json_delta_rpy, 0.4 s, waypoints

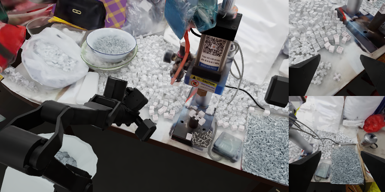R 350 -226 288, 77 0 -64, 0 -100 0, 86. L 324 156 50, 61 -41 -67, -55 -84 2, 86. Camera -113 -6 712, 60 23 -77, 36 -93 0

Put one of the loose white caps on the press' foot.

{"right": {"position": {"x": 0.0, "y": -0.2, "z": 0.2}}, "left": {"position": {"x": 4.8, "y": -3.4, "z": -5.5}, "rotation": {"roll": 0.0, "pitch": -0.1, "yaw": -0.5}, "grip": 0.48}}
